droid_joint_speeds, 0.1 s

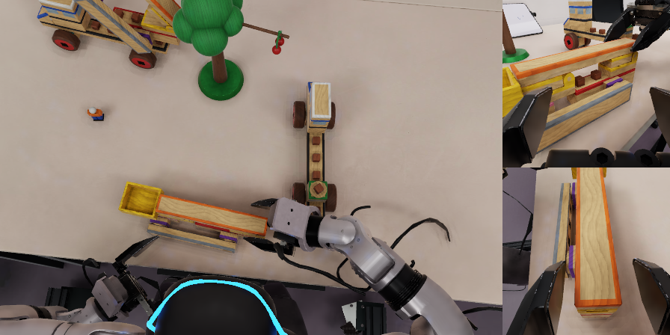R joints -31 -64 34 -32 46 27 35, 212 -23 79, 12 87 -48, 99 -14 -1, 52. L joints -11 83 -86 -10 -5 -71 40, 138 113 80, 69 -72 -1, -72 -69 -1, 80. Camera 75 -31 917, 27 2 -96, 9 -100 0

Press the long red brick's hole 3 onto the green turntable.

[0.05, 0.03, 0.04, 0.07, -0.12, -0.07, 0.05, 0.39, 0.00, 0.00, 0.00, 0.00, 0.00, 0.00, 0.00, 0.07]
